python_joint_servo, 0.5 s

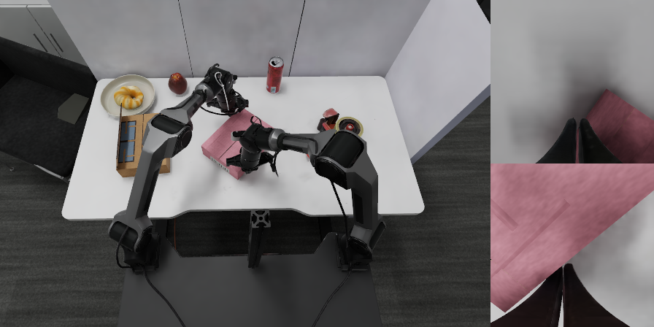R joints 53 116 -74 -2 47 46, 245 -1 49, 5 7 -100, 11 -99 -6, 0. L joints -29 140 -121 0 63 -22, 475 59 52, 16 -11 -98, -8 -99 10, 0. Camera -187 14 934, 46 -1 -89, 0 -100 1
right.servo_j([0.922, 2.025, -1.297, -0.033, 0.828, 0.811])
right.gripper.move(0.000)
left.servo_j([-0.514, 2.442, -2.114, -0.004, 1.095, -0.388])
left.gripper.move(0.000)

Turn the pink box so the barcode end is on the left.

right.servo_j([1.013, 2.095, -1.408, -0.081, 0.774, 0.884])
left.servo_j([-0.583, 2.539, -2.255, -0.143, 1.095, -0.382])
